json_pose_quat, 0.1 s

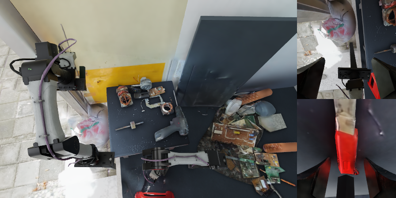R 29 -97 15, 3 -3 -100, 53 85 -1, 61. L 269 358 654, 46 2 -89, 2 -100 -1, 87. Camera -92 32 1255, 46 -1 -89, 1 -100 2
{"right": {"position": [0.029, -0.097, 0.015], "rotation": [0.021, 0.273, 0.962, -0.010], "gripper": 0.061}, "left": {"position": [0.269, 0.358, 0.654], "rotation": [0.009, -0.971, -0.010, -0.239], "gripper": 0.087}}

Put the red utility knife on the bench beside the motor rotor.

{"right": {"position": [0.028, -0.096, 0.015], "rotation": [0.018, 0.273, 0.962, -0.008], "gripper": 0.062}}
